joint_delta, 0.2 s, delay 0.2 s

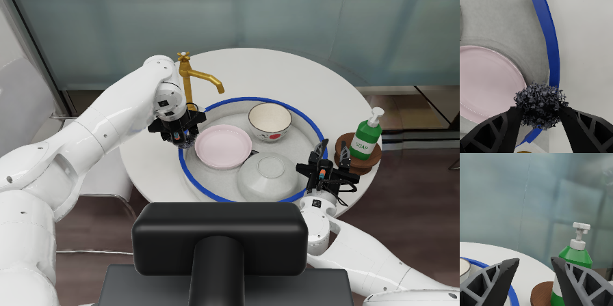R joints -74 -45 36 -100 29 -8 -69, 517 -274 178, 93 -35 12, -36 -92 17, 32. L joints 20 -64 -21 -65 38 -40 -74, 583 123 128, 25 -6 -97, -20 97 -11, 31. Camera -54 -11 818, 65 0 -76, 1 -100 0

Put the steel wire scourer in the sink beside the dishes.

R511473534554555473498503 L492488559452500485543469
